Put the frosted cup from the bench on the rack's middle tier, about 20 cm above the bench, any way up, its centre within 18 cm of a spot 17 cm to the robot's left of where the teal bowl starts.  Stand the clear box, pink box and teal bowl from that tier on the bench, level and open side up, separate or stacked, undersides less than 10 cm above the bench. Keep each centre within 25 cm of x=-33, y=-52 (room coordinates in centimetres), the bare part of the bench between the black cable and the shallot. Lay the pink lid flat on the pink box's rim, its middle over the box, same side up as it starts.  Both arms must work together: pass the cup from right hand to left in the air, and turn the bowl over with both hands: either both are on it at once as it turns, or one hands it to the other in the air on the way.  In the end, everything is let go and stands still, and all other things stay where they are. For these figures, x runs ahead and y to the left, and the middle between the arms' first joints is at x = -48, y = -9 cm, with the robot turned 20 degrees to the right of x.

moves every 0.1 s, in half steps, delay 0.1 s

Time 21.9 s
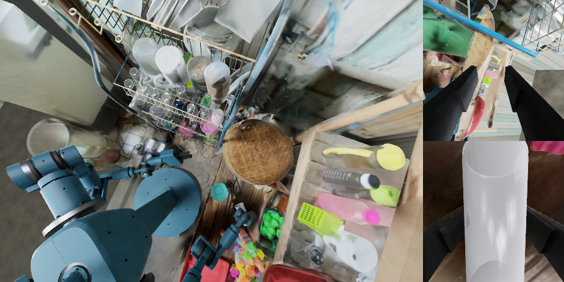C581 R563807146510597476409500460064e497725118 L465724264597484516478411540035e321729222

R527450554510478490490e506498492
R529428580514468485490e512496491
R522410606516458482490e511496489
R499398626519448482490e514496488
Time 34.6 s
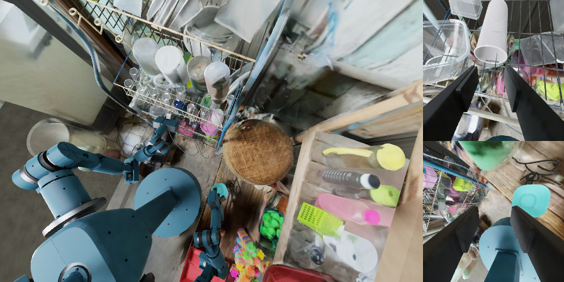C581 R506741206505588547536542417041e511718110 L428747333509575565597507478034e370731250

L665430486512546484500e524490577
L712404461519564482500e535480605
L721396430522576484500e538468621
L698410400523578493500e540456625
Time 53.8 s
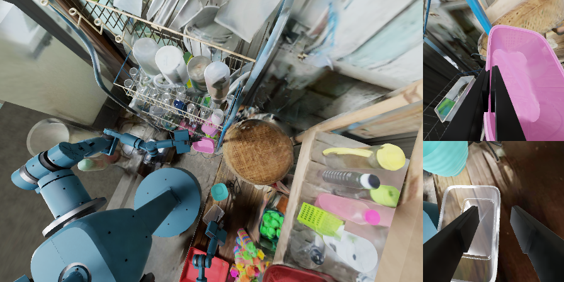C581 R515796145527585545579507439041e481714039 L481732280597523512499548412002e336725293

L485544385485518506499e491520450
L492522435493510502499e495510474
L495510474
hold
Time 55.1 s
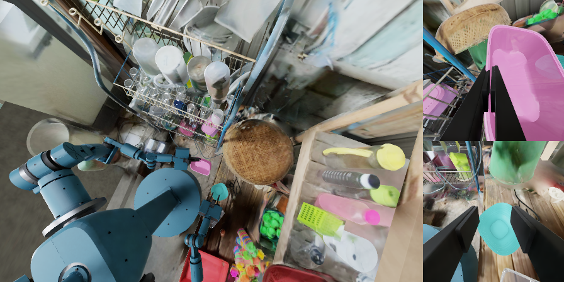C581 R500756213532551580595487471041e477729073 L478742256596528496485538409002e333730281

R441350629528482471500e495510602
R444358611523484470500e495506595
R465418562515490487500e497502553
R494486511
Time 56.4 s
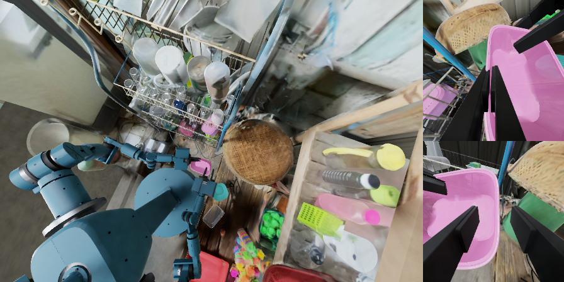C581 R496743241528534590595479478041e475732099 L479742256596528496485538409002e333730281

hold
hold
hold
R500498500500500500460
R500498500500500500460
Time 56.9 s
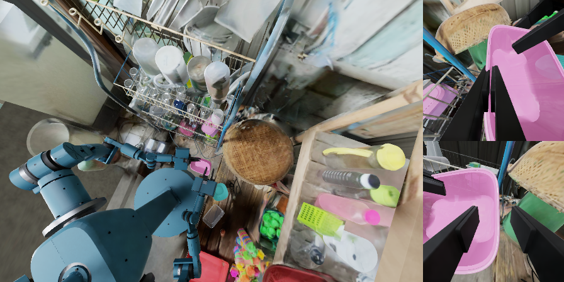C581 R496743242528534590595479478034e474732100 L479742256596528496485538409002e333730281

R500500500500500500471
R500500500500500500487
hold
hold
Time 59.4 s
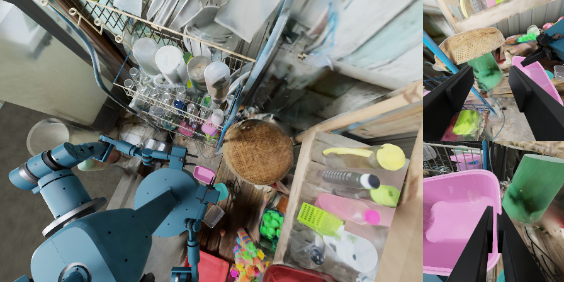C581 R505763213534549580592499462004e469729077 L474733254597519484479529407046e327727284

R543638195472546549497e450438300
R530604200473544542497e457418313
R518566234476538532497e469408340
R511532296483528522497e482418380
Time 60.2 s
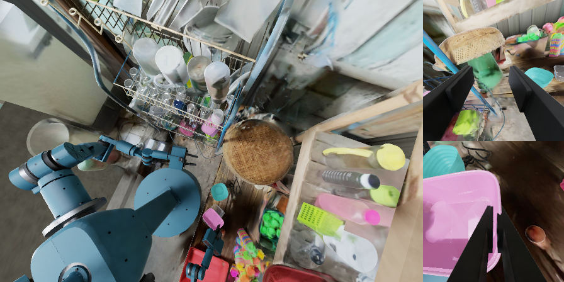C581 R513788136537578551566516427004e459709030 L474733254597519484479529407046e327727284

hold
hold
R503516500e504502501
R502550497503498500497e509504505
R502556494501496498497e509504505
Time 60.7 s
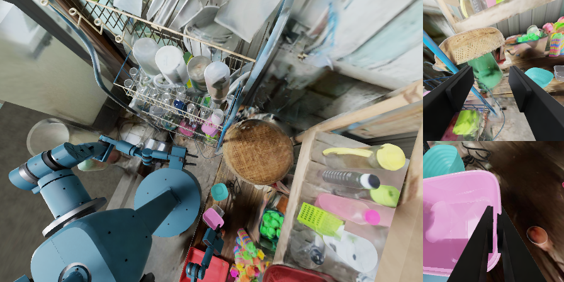C581 R513792137537577552567518427004e459709030 L474733254597519484479529407046e327727284

R500530493e505504504
R500506500
hold
hold
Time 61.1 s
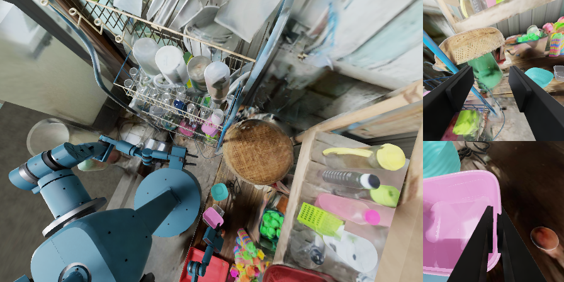C581 R514795136536577552567517428004e460710031 L474733254597519484479529407046e327727284

hold
R500498500500500500535
R500498500500500500535
R500500500500500500525
R500500500500500500509
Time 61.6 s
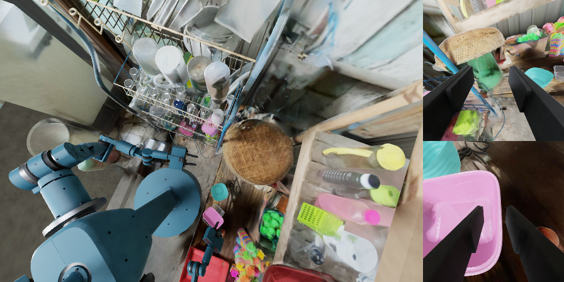C581 R514796136536577552568517428038e460710031 L474733254597519484479529407046e327727284

hold
hold
R504482495506502505500e508486483
R509444489520504510500e517460455
R511434486523504510500e518452451
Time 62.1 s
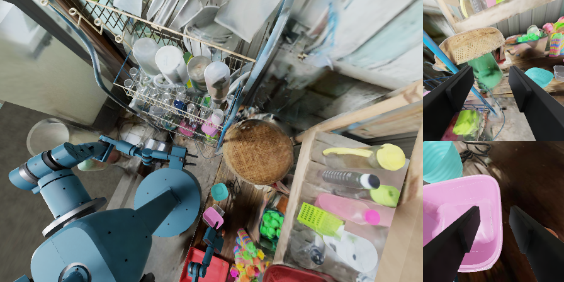C581 R514790136534574557566525429038e462707028 L474733254597519484479529407046e327727284

R507468488509500505500e510474475
R501494496
hold
hold
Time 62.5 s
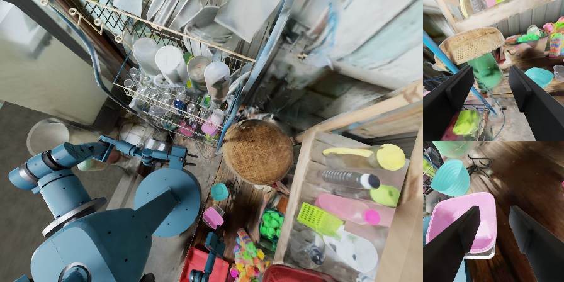C581 R515786134533573560565529430038e463703023 L474733254597519484479529407046e327727284

hold
L503502510497498500500e501500498
L515506539489490504500e508502499
L530510579480478507500e520504497
L540512612473470509500e529506495
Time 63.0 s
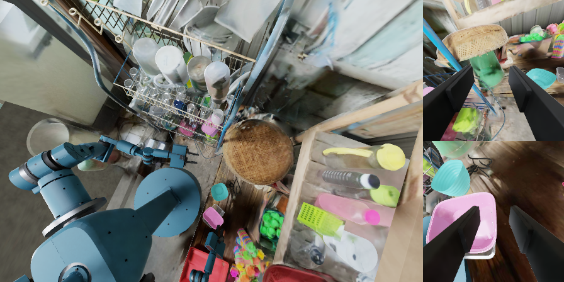C581 R515786134533573560565529430038e463703023 L477734262597521490486520403046e330728284

L542516639463462512500e537508491
L539516656451456511500e544508489
L531520666445452508500e550508488
L521524666437450507500e555506487
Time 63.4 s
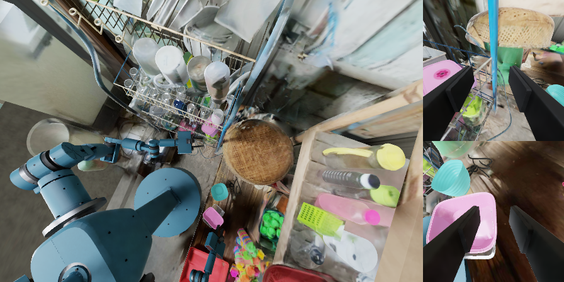C581 R515786134533573560565529430038e463703023 L485739295595530512517485403046e338729282

L513526654431450505500e558504487
L505526635426450501500e559504485
L500526611424452497500e561502484
L498526587425458495500e559500482
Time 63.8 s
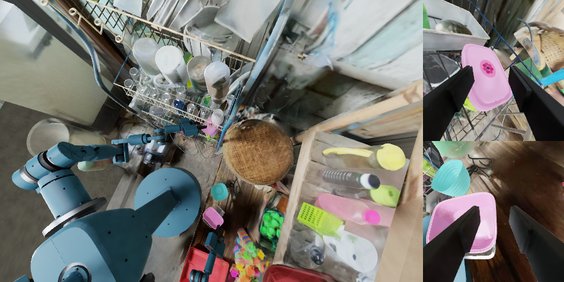C581 R515786134533573560565529430038e463703023 L486745321588541524546444431046e349730279

L501522561428464492500e556498483
L504516541432470490500e552496485
L506512525440476489500e545496487
L509506512450480489500e537496488
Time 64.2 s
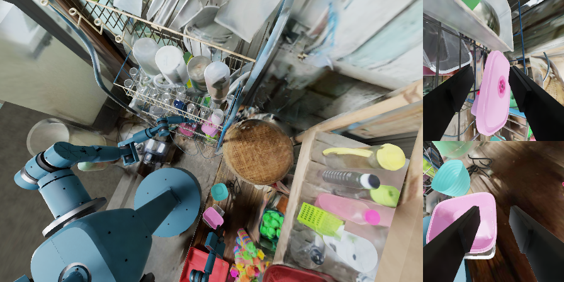C581 R515786134533573560565529430038e463703023 L486750333584550520553416487046e360729275

L508502503463486492500e527496491
L504500501480494497500e516498495
L502500501493498500500e508498499
hold
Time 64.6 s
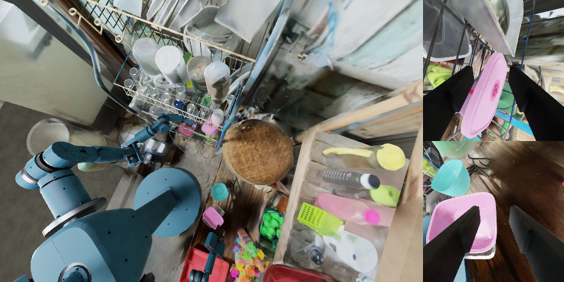C581 R515786134533573560565529430038e463703023 L487751333585550517550414505046e365729274

hold
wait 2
L521508499497506498500e497492530
L548530504492512497500e493472588
L541540516493510500500e490466598
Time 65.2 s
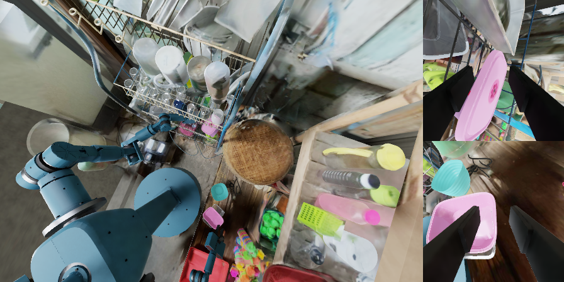C581 R515786134533573560565529430038e463703023 L492754332586549511548413507046e365727279

L513524515e495480552
L501504506
hold
hold
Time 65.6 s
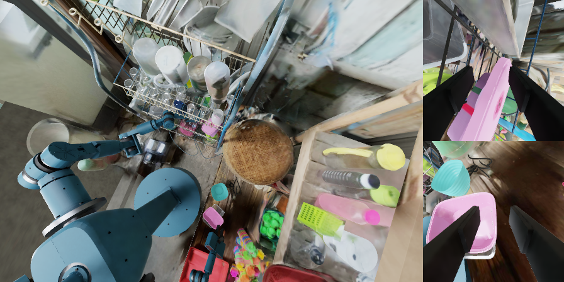C581 R515786134533573560565529430038e463703023 L494757335586550509549413507046e364724289

hold
L500500500500500500460
L500500500500500500460
L500500500500500500466
L500500500500500500482
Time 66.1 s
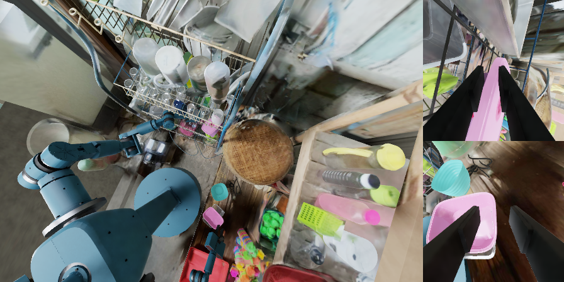C581 R515786134533573560565529430038e463703023 L494756335587549509549413507015e364724289

L500500500500500500485
L500500500500500500486
L499492504504500498486e495498506
L501468516513500493490e479494521
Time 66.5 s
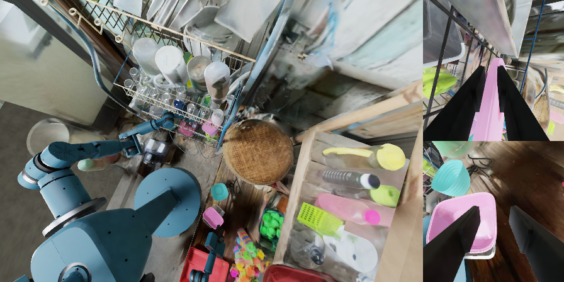C581 R515786134533573560565529430038e463703023 L495755335587548510548412506014e362723290

L500434520521502486490e461488541
L498406509529508479488e444480556
L497388480531514473489e434472566
L494384440528522471489e428464571
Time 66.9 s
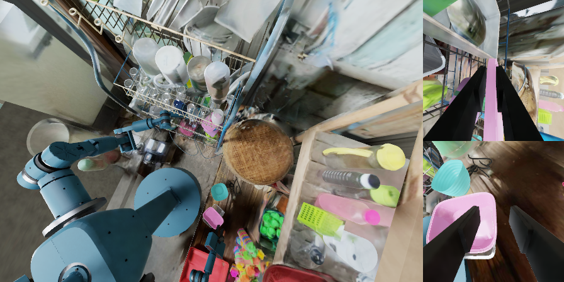C581 R515786134533573560565529430038e463703023 L495740336593535514537408490012e354721298

L483392398522532471490e426456569
L469408367514540473490e429450566
L456426355507542478490e438450558
L447446363502540484490e448454548
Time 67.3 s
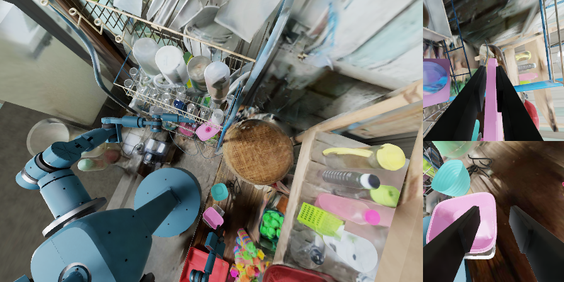C581 R515786134533573560565529430038e463703023 L489715310599511490508405471012e339711312

L449466390497532490490e460462535
L466484433498518496490e475478519
L485494473498508499490e490492507
L496498495
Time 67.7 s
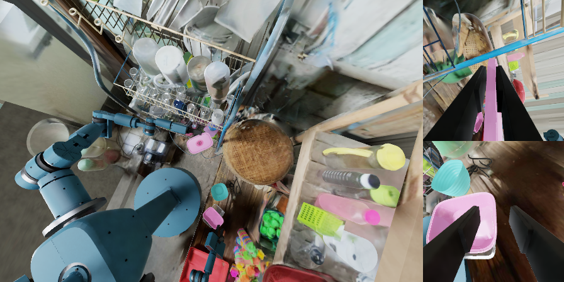C581 R515786134533573560565529430038e463703023 L482710294596506474498404471012e332705318

hold
hold
hold
L505508484497502498490e505514486
L518536438491506495490e522544459
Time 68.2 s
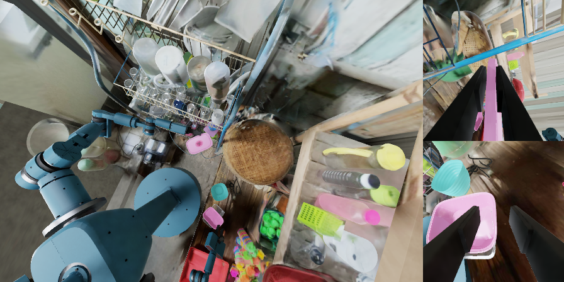C581 R515786134533573560565529430038e463703023 L482710294596506474498404471012e333707317

L531564372485514493490e543574425
L535574307479522489490e559590391
L532568262475528486490e568592366
L520546238474532485490e570580354
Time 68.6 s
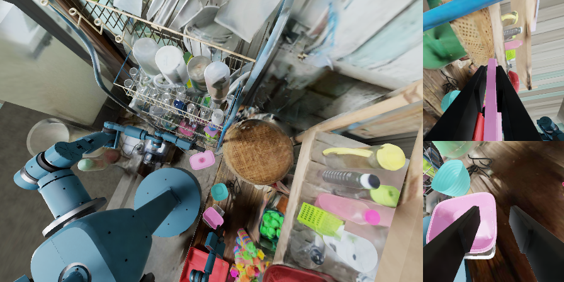C581 R515786134533573560565529430038e463703023 L488725256591493459487402486011e343722297

L510518245478532486490e566560359
L501496289483528487490e555540383
L499490368489518491490e535520426
L499494449495506496490e515506471
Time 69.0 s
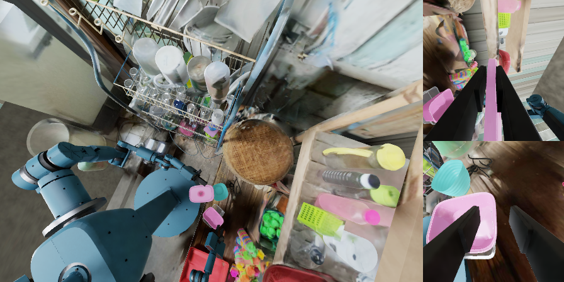C581 R515786134533573560565529430038e463703023 L489727213580479444476403502011e354732275

L499498492
hold
hold
hold
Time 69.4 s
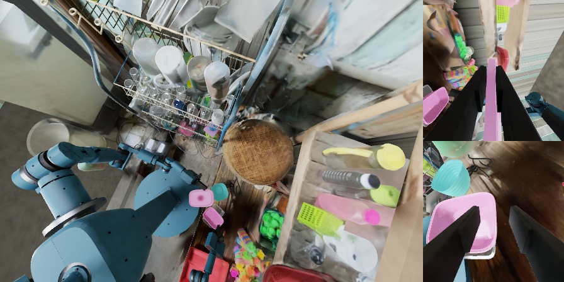C581 R515786134533573560565529430038e463703024 L489726212580478444475403502011e355732272

hold
R497494510504500501500e499502502
R489478540515500507500e505506506
R477458576530498513500e514510511
R463434603543496520500e525514514
R452414615549492525500e531514516
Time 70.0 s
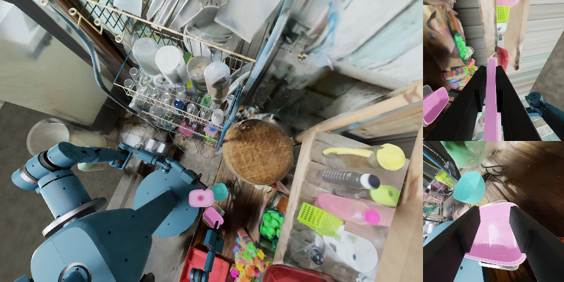C581 R511779146527564572562545436038e465704025 L489726212580478444475403502011e355732272

R442396617554488532500e535516520
R433382607556486536500e537516521
R429374592552482538500e536514522
R428376571546480538500e540512521
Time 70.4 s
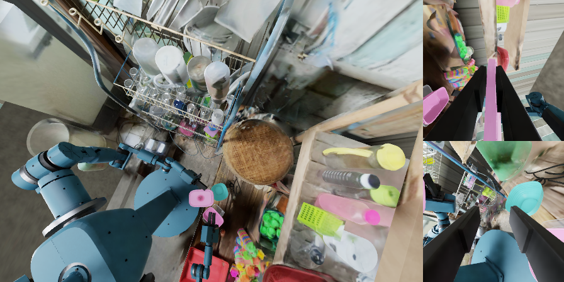C581 R497756170507534594550580467038e472708029 L489726212580478444475403502011e355732272

R434388550540478533500e534510518
R442402533534480531500e527510518
R458426518524484524500e520506513
R477458507515490514500e514504508
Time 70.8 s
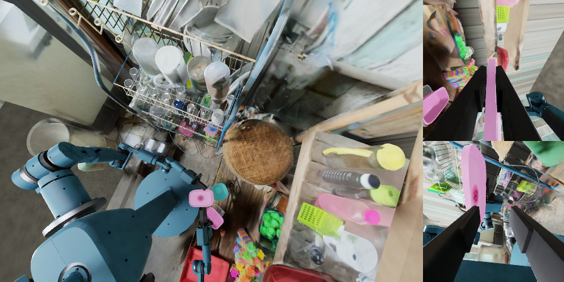C581 R484733180488505599530595499038e478710033 L489726212580478444475403502011e355732272

R493486502505496504500e505502504
hold
hold
hold
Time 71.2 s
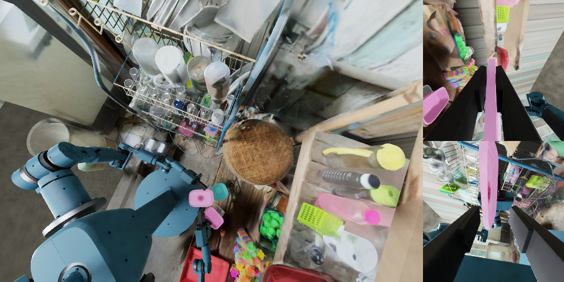C581 R482729181484500599526596504038e479710034 L489726212580478444475403502011e355732272

hold
R500494503493504500500
R501486506487508500500
R498480509487508500500
R500484510486508499500
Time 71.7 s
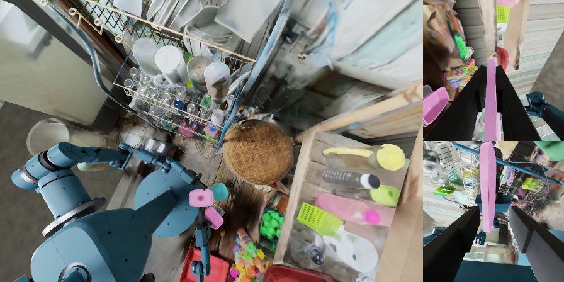C581 R483728182488507599527596496038e479710033 L489726212580478444475403502011e355732272

R500484513486508499500
R499484517487508500500
R499490514492504501500
R497496510
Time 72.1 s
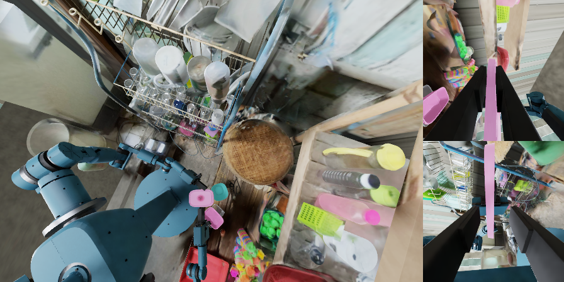C581 R482725185494518598526595484038e481710034 L489726212580478444475403502011e355732272

R498500509
R500500507
R501500506
R501500506
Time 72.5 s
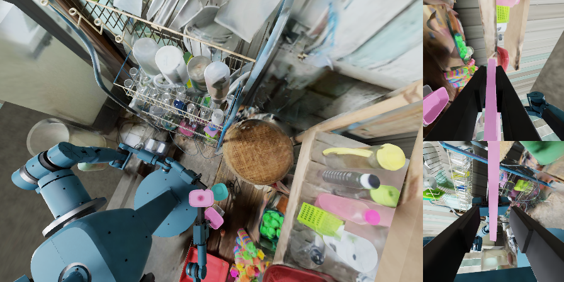C581 R482725186494518598527595484038e482711035 L489726212580478444475403502011e355732272

R501502506
R499500504
R499500504
R501500506
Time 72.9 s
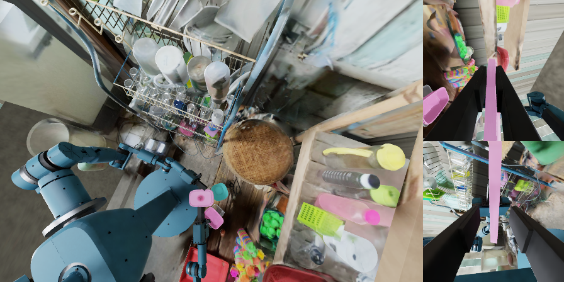C581 R482725187494518598527595484038e482711036 L489726212580478444475403502011e355732272

R501500506
R499502504
R499502504
R499500504
